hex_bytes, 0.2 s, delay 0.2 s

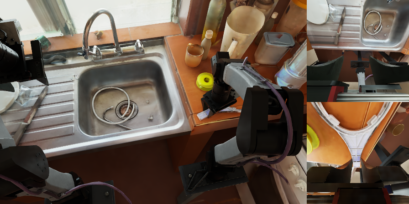R 217 688 375, 15 99 4, 46 -3 -89, 28. L -340 446 332, -9 90 42, 97 -1 23, 87. Camera 907, 0 85 52, 100 0 0

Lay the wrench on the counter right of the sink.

800800800800800800C708008008008008008000CD
